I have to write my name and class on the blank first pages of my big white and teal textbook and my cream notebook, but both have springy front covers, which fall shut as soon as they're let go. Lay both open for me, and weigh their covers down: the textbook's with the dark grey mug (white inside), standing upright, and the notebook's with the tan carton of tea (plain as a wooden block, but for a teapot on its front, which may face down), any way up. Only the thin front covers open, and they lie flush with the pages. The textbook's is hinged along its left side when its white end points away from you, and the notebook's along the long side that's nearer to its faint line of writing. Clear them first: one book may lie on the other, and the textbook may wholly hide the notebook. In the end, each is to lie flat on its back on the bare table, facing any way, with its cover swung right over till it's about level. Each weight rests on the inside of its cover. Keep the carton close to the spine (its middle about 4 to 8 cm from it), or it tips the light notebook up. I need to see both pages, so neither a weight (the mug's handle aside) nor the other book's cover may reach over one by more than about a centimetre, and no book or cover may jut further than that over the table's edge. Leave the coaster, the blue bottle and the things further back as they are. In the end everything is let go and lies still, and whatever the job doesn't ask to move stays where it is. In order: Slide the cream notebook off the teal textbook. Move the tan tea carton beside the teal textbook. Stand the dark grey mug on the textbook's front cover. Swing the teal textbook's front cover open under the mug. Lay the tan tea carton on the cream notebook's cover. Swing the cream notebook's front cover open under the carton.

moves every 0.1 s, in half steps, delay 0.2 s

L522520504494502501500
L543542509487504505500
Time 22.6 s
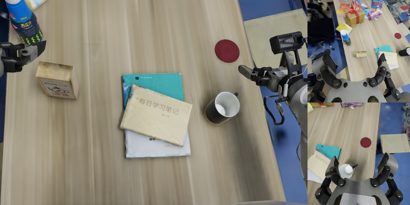C570 R598664338478559578596499528121e625657217 L455622320512556582599500485121e445635206

L557552508485508506500e469472505
L540532506492506503500e464464496
L536534504489506505500
L545546507485506504500
L557552510485508506500
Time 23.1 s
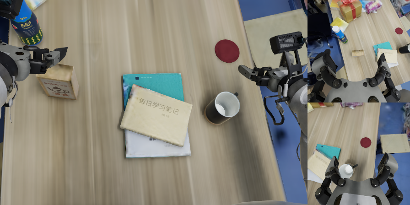C570 R598664338478559578596499528121e625657217 L463630322513563576598501482121e441631207

L538532506491504505500e478474518
L540532506490504503500e475470521
L543542509487506507500
L555552510485508506500
L538532506490504503500
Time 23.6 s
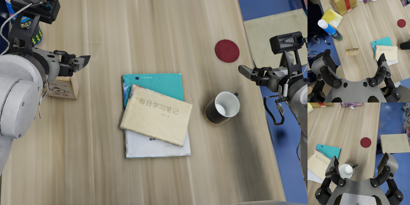C570 R598664338478559578596499528121e625657217 L474641324513572569597503478121e438627213

L540532506490504503500e494486532
L545540511487506505500e497484542
L555550510485508506500
L537532508492504503500
L540532506492504501500
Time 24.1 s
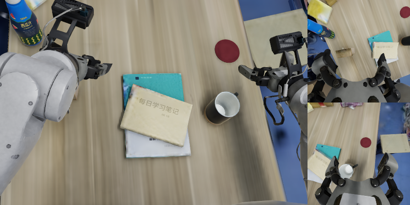C570 R598664338478559578596499528121e625657217 L484650325514579560596504473121e438626222

L543542509487504505500e511490544
L557552508483508504500e514488554
L537530508491506505500
L539530508492504503500
L547542509487506505500
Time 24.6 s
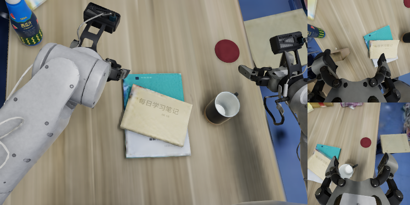C570 R598664338478559578596499528121e625657217 L496662327513586550595504469121e443626233

L557552508483506504500e530492554
L537532508490504503500e510480539
L535528510491506505500
L545540511489506505500
L557550508485506504500
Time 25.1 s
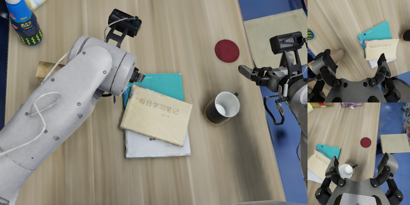C570 R598664338478559578596499528121e625657217 L506671329512591541594504465121e449626243

L536532506490504503500e524486537
L537530508491504505500e524480539
L541540513489506507500
L557550508485508504500
L538532506490504503500
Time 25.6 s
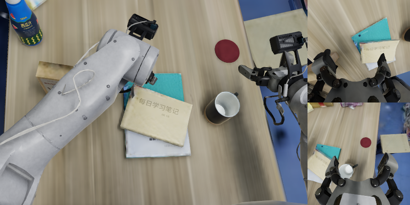C570 R598664338478559578596499528121e625657217 L516681331510595531592503461121e457624252

L538532506490504503500e539486533
L545542509487504505500e552482540
L551546510487506507500
L537530508491504505500
L529524507494504503500
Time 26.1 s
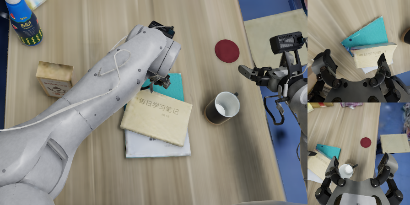C570 R598664338478559578596499528121e625657217 L528692333508598520590502457121e470623260

L529524507494504501500
L530524503494504501500
L524520503494502501500e534482518
L518514504e528480517
L509510507498502504500
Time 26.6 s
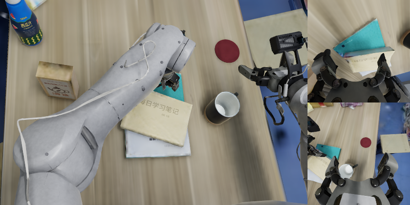C570 R598664338478559578596499528121e625657217 L535698334506599513589501454121e482622265

L512510503
L514508502498502502500
L512508503
L512508503496502500500
L510506501
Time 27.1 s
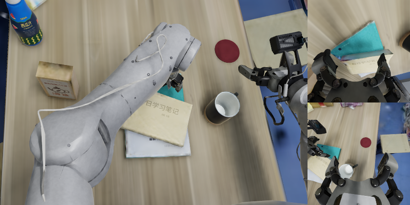C570 R598664338478559578596499528121e625657217 L538701335504599510588501453121e487620267

L506502503
L504500502
hold
hold
hold
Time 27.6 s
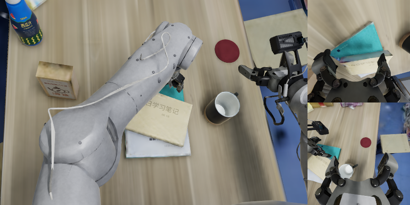C570 R598664338478559578596499528121e625657217 L539702335504600508588500452121e490619268

hold
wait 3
R490494483494494495500 L499522490
R478486463489488489500 L496544479
R471480456487484487500 L494556477
R471480456487484487500 L491550487
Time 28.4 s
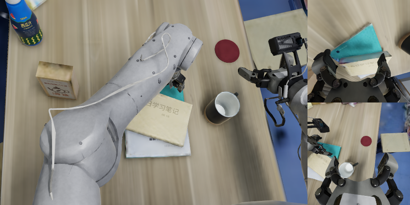C570 R597663335477562575595498530121e625657218 L540704334506599509588500452121e490620267

R471486456487486487494 L490530481500498502500
R469488456489486487494e532494522 L485514468500494502500
R469494454489484487492e538490524 L477506453500492502500
R473496455488482485495 L472506447498490502500
R473498455488484485492 L467508434498486502500
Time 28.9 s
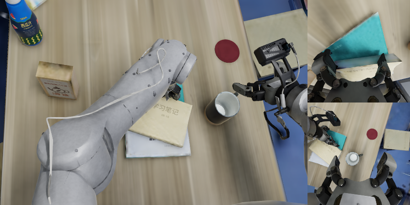C570 R589661323476573564590492543115e631654223 L538711329505599510589500455121e487624264

R483498458490484479494e665394609 L462510425498480502500
R495500475494488483500e606414578 L474510443496488500500
R498498478496488483495 L480510447496490500500
R482498464491488487495 L479508439496484502500e456504477
R477498455488484483492e547392600 L476510429496484502500e453506473
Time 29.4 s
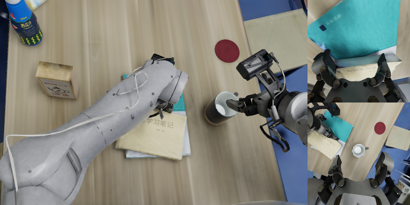C570 R583661313477582553583488554106e657638241 L532711317503599511594501467121e473629257

R480496460490484481495e531388602 L476510431496486502500
R484494466492484481493 L484484466498492500500
R480494466492484485495 L494460499
R481498470491486487492 L498434516
R483502474493488487494e480444554 L498424516
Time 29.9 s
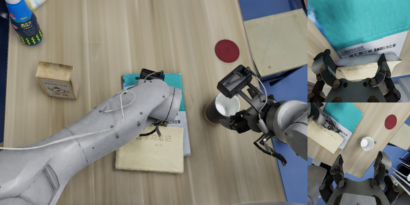C570 R576662300482590539574486565095e663618261 L527709306502600510597500477121e464629252

R486504480493490489500 L499432510
R488508485495490491500 L491434509e477454524
R488514485493490491500 L483430506502496500500e469448523
R488518481491490491500e477478530 L475426511504496502500
R491510489495494493500 L485454504
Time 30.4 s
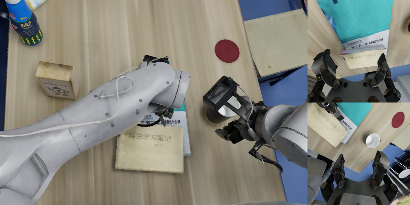C570 R573663294487594531567485573088e659608272 L527692308503600510598500478121e461621257

R493510493495494493500 L487454505
R491518487493492493500 L484440502502498500500e473448511
R490524483491490491500e477478526 L479424510504496498500e468434513
R493516487493494493500e483466522 L481452508
R496518498497492494500 L475458507504498502500
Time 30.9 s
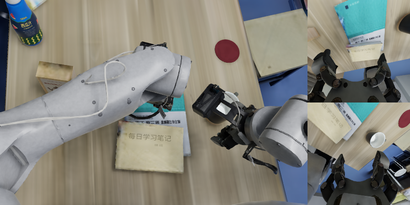C570 R571667290491597524560486578088e654605277 L523678309503599511598500480121e455611260

R494528495493490491500 L465450504502498500500
R495532489491492491500 L465446510e468446496
R495534489491490491500e471482523 L454460515504496500500e465446490
R495540487489488489500e467476524 L435470519504496502500
R496532496493490489500 L438480515
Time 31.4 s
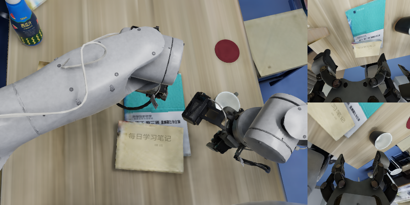C570 R569672289496598518555487583088e650603281 L518666311503599513598499482121e449601260

R494530495493492491500 L438488515502496500500
R497532494491492491500 L434496517502496500500e465472472
R497536490491490491500e466484518 L425500520504494500500e465468470
R499524492495494493500e472470519 L446500512
R500522500497494494500 L449500510
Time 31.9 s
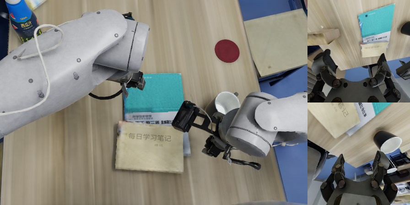C570 R568682286503600508546491588088e642601285 L502662316503599516599500484121e440594254

R496528500493492491500 L440502513500498500500
R497536494491490491500e462494516 L421502519502494500500
R497524494495494493500e468484513 L448500512
R498522498497494494500 L451502511502496498500e486482482
R496528496493492493500 L440502515e484482480
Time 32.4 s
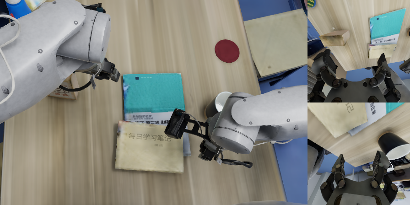C570 R568689284509600502540494592088e635598289 L487662320501598517599501486121e435591248

R497534492491490491500 L424504518502494502500
R499524494495494493500e467490510 L451504511
R499520494494496495500e469484511 L461508508
R500518502497494494500 L463512506
R498518500497494494500 L461514506500496500500
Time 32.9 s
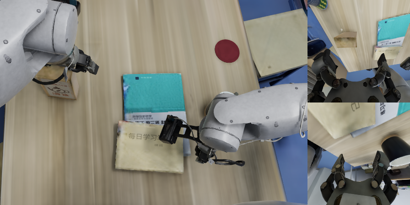C570 R567695282514599497534498594088e628598291 L475662323502598519599500487121e432589244

R498514496496496496500 L470514503
R500512496 L476512501
R502510496498498498500e481488504 L480508502
R500508496496496498500e479484506 L482508500500498500500
R500506502 L484508500
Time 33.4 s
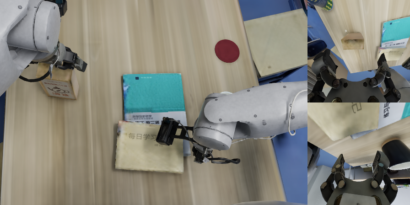C570 R567698282517598495531499595088e624598291 L468664325502598520599500488121e431589243

R500506502 L484508498e498490498
R500508500498498498500 L484508500e498490498
R500506500e484494502 L484504500
R500504498e488492503 L490502499
L494502499
